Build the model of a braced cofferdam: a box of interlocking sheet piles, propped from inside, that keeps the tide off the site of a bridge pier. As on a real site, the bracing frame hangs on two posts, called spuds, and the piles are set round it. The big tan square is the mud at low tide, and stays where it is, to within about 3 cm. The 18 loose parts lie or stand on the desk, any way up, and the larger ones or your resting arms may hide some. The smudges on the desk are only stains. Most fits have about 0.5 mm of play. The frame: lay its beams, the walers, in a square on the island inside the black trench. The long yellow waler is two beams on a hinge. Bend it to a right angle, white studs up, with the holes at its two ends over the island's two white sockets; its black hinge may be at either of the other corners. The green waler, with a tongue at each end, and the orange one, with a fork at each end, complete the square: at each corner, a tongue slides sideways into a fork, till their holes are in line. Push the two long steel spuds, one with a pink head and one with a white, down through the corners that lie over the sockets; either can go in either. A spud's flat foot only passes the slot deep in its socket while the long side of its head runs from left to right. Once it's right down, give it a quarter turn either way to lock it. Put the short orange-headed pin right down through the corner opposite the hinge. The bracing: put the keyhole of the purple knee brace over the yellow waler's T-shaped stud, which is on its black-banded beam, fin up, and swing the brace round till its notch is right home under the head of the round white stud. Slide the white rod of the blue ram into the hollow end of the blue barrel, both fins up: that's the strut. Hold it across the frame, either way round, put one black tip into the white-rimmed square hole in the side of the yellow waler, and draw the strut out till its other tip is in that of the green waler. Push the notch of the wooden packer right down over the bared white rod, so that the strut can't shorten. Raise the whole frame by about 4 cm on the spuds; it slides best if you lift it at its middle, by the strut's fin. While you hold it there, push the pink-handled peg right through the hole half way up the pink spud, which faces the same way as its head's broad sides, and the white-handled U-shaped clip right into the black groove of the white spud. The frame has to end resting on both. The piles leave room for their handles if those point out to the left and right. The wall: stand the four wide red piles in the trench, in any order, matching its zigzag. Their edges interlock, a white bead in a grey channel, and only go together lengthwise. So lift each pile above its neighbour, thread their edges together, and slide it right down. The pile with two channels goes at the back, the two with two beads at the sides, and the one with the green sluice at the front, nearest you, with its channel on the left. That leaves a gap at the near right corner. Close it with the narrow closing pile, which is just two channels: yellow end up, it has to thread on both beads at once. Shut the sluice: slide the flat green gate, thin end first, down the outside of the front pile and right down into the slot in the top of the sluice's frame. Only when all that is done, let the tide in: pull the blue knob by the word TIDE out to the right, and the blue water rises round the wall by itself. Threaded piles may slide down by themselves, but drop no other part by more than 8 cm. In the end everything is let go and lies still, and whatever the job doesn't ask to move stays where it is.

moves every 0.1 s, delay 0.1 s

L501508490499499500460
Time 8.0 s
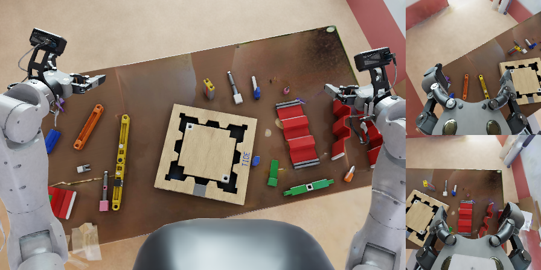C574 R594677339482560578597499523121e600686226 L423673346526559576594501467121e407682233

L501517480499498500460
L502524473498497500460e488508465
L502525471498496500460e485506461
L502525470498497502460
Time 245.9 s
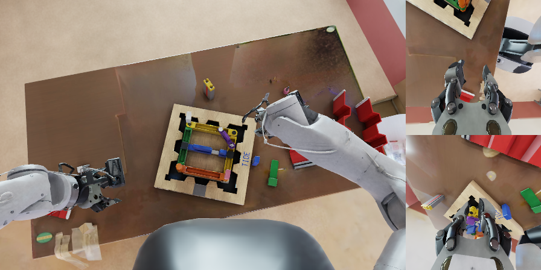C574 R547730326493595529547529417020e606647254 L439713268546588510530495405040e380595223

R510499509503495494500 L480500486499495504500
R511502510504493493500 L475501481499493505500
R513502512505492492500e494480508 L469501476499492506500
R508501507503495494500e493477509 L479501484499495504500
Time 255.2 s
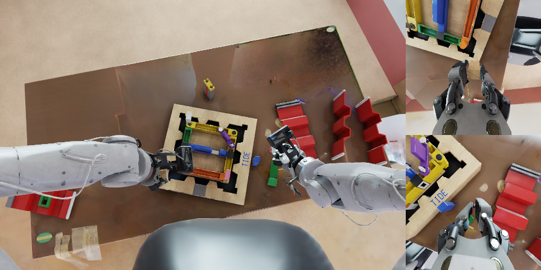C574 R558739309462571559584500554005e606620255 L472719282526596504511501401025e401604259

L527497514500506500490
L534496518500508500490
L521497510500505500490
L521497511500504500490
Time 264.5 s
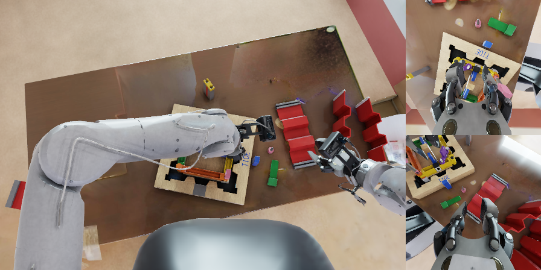C574 R582717302442560555567496575031e617606239 L530723305537592512517506402037e445621275

R523479498505493502500e509498485 L527501499500488496500
R529479501506495501500 L531501494499489495500
R522483501505496501500 L532504494500489495500
R517487500503496501500 L534507497500487495500
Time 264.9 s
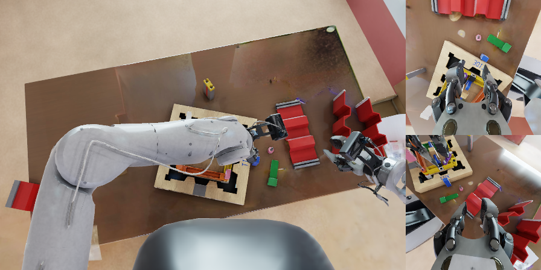C574 R590710302436555554560492579031e620604234 L539724305539590518530506405037e450625275

R512491500502497500500 L529508494499490496500
R507495501 L520512496499491496500
R502498501 L514516499500491496500
L511517498499493497500
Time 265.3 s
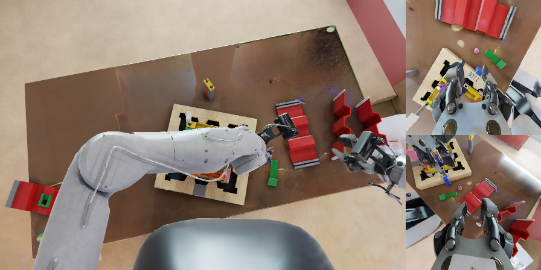C574 R595707302434553553557490582031e620604233 L550728305541587526547505412037e457632274

L510514497499494498500
L507509500500495498500
L506507499
L505507500
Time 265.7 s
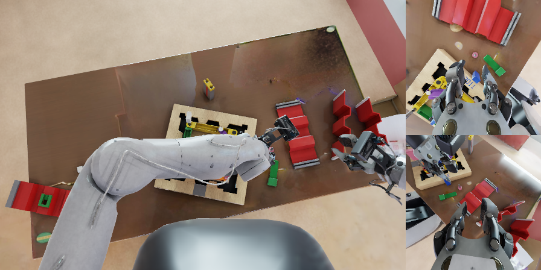C574 R595707302434553553557490582031e620604233 L553732305542586530553503415037e460637272

L505507500
L504508500
L504507501
L504507501
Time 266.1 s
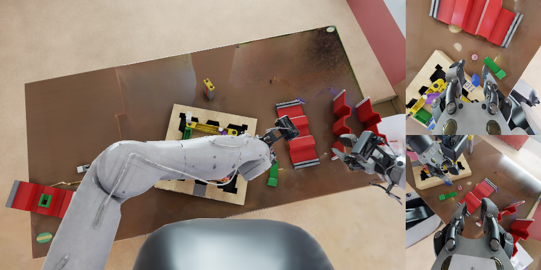C574 R595706302434553553557490582031e620604233 L554735306542586530554503416037e462639271

L503504500
L502502499
hold
hold
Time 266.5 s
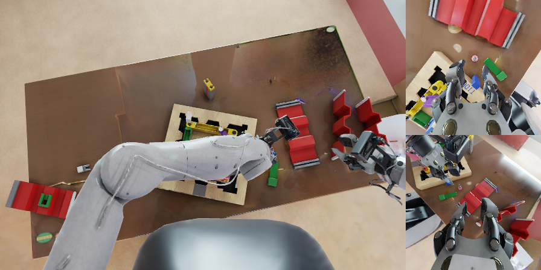C574 R595706302434553553557490582031e620604233 L555736306542586530554503416037e463640271

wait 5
L503506502498500500485
L506512505498500499485
L504511504499500499490
L503510502
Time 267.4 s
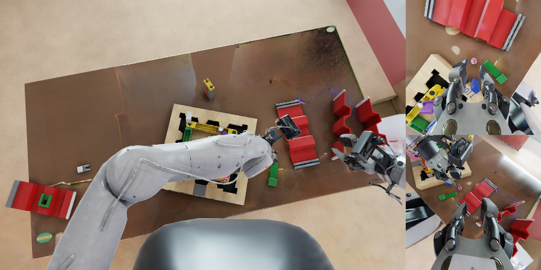C574 R595706302434553553557490582031e620604233 L557739307543586528553501415024e465643269

L504509503
L504509503499500500500
L504508503
L502505502e501511496
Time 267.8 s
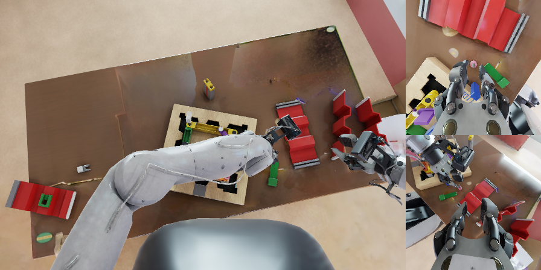C574 R595706302434553553557490582031e620604233 L558742308544586527553500415023e468646268

L502505501e500511496
L503506501
L503507502
L503505501
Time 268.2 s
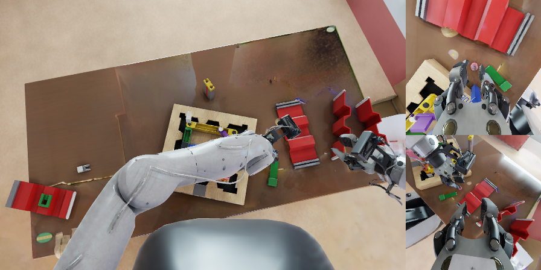C574 R595706302434553553557490582031e620604233 L559744309543586527553500415023e469650266

L501502501
hold
hold
hold
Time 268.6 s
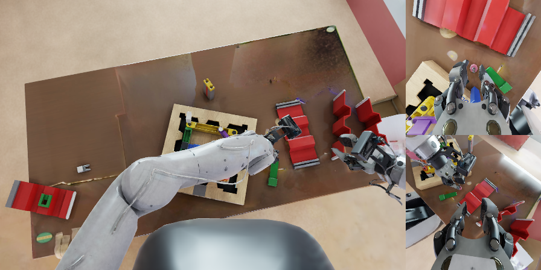C574 R595706302434553553557490582031e620604233 L560745309543586527553500415023e470651265

L500500500500500500478
L500500500500500500478
L500500500500500500489
L500500500500500500496
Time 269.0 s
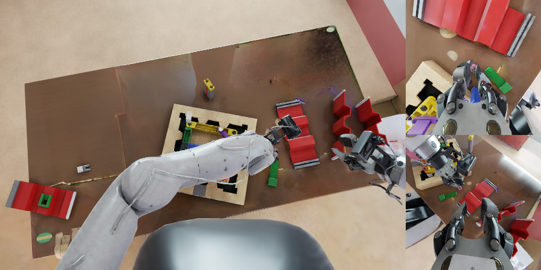C574 R595706302434553553557490582031e620604233 L560745309543586527553500415006e470650265

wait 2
L500486500
L500473500
L493465502502501494496
L485465502504503490496
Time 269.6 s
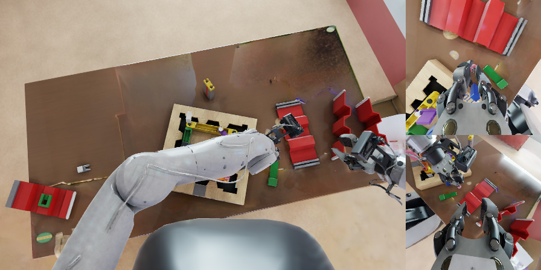C574 R595706302434553553557490582031e620604233 L560739309545585527552500415006e467647268

L483476502504503492496
R488497501502497501500 L482478501505504490496
R476494502504494502500 L476477499505505487496
R478495500503495502500 L477484502504503490496
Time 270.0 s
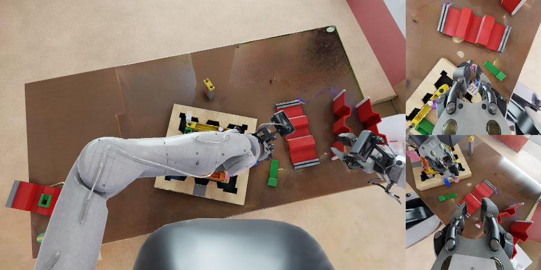C574 R592705303432552553555488583031e620604233 L553729309558576530547498412006e451641273

R475495500503494502500 L480487501504502492496
R468493501504492502500 L482485497504504490496
R461491502505490502500 L476484500504504489496
R461491501505490502500 L475484501504503489496
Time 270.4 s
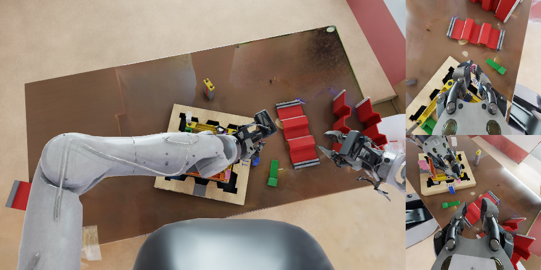C574 R581702304426546549548485586031e619604235 L545722309570564531542498409006e436640274

R461491501506490503500 L476484500505503490496
R462492501506490503500 L477484500505504490496
R476496500503494501500 L485491500502502494496
R475496500502494501500 L484491502502501494496
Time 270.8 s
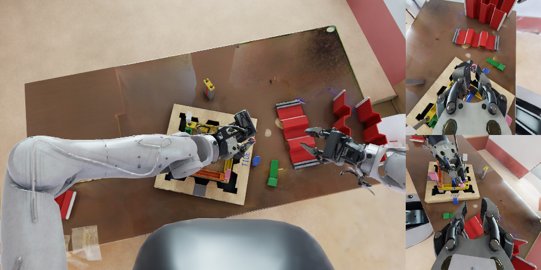C574 R568698305419540543538479590031e617605238 L537716309580552531538499407006e423639272

R468494501504492502500 L483485499504503490496
R461491501505490502500 L476486501505503489496
R475496499503493501500 L484493500502502494496
R475495499503493502500e497505506 L485492500502502494496
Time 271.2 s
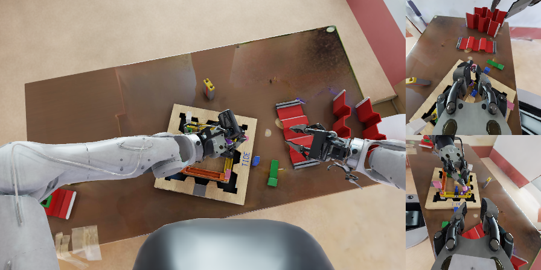C574 R557695306414536537529474592031e615605241 L530711309586540531534500406006e414639269

R469494500504492502500e496506508 L483485499504504491496
R463491503506491502500 L476486501505503490496
R476496501504494501500 L484492501503501494496
R476496500503493501500 L484492500502501494496
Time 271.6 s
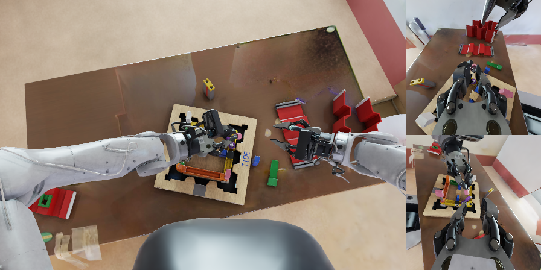C574 R545692306410531531521469593031e613606245 L523706309592528529529502404006e408639266

R470495501504492502500 L482486499504503490496
R462491502506490502500 L476486501504503489496
R476497499503493501500 L484493502502502494496
R476496500503493501500 L484492503503502494496
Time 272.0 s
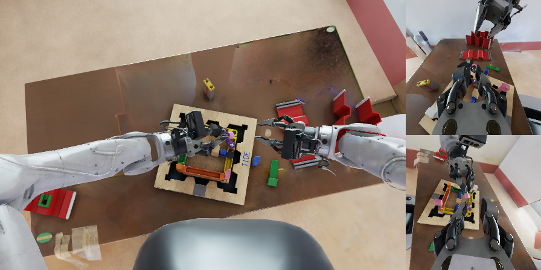C574 R534689307406527523512463592031e608607249 L517701308596515526525503403006e403639263

R470495501504492502500 L481486501505503491496
R461491501506490502500 L475486503505502490496
R475497499504494501500 L485493502502501494496
R475498500503494501500 L484492502503502494496
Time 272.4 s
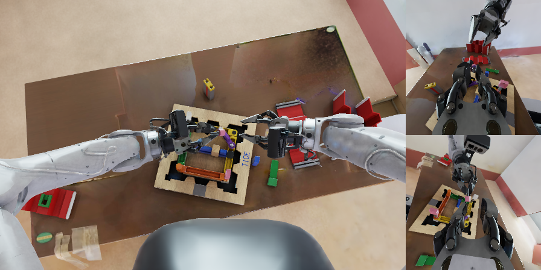C574 R523686308404523515504458591031e603608254 L510695308598502522522506403006e400640260

R471499501504493501500 L480485500504503490496
R467497501504492502500 L477486503504502490496
R479500499502494501500 L486493502503501495496
R486503498 L488493502503501495496
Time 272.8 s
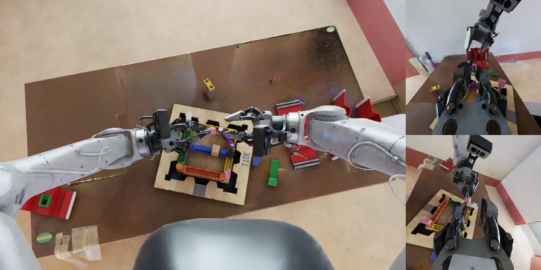C574 R513684309402520509498453588031e598610258 L503691308598490518519509402006e399642259

R489504499e499505503 L487489502503502493496
R489504499e499505502 L486491503503502494496
R492503499 L489493502502501496496
R494503500 L492494501502501496496
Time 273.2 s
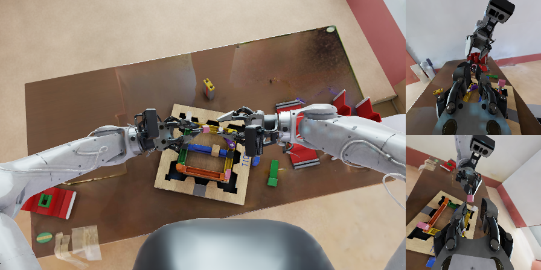C574 R509684309402521507496453588031e597612259 L499687308597482514516512402006e398643258

R494503499 L494495501501500497496
R496503499 L495496502501500498496
R498503498 L494495501501501497496
R499502499 L493495501502501497496
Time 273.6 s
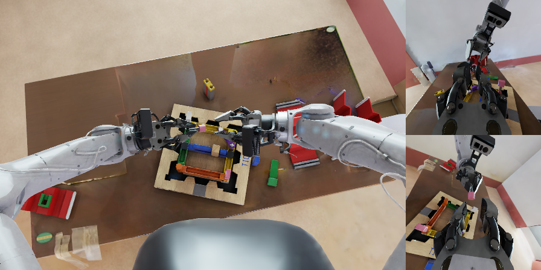C574 R507685309402520507496453588031e596612260 L496685308597477512516513402006e398643258

R499502499 L494495501502501497496
R499502499 L497496501
R499502498
R499502498
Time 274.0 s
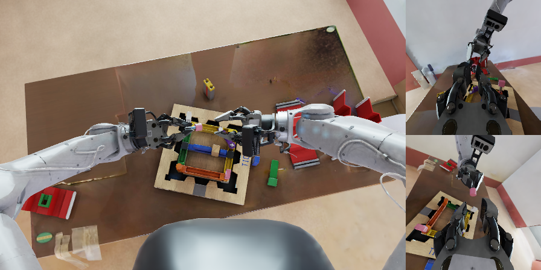C574 R507685309402520507496453588031e596612260 L494684308596474511515514402006e398644258

R499502499
R499502499
R499502499
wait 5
R492502500501501500500
R486503501
R483503499
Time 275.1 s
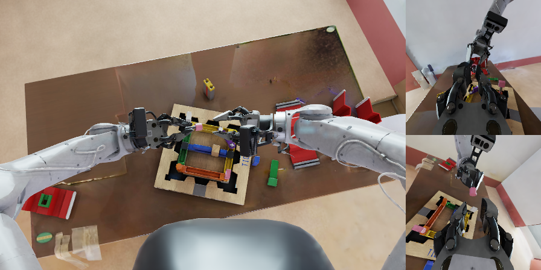C574 R506686309403521508497452588031e595613260 L494684308596474511515514402006e398644258

R487502499
R490502500
R492502500
R492502500
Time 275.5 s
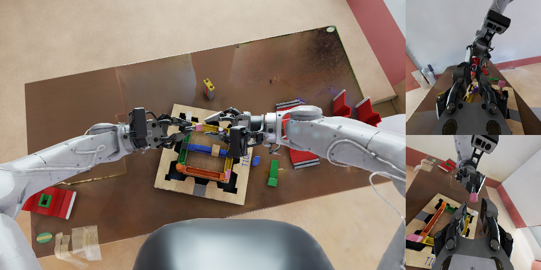C574 R501687309402520508497452588031e592614262 L494684308596474511515514402006e398644258

R493502501
R493501501
R493501501
R495501500
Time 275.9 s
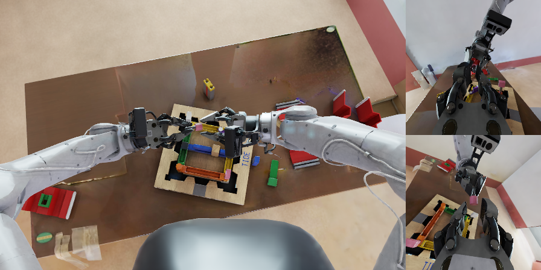C574 R498687309402521508497452588031e591614263 L494684308596474511515514402006e398644258

R498501500
hold
hold
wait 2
R500500500501500500468
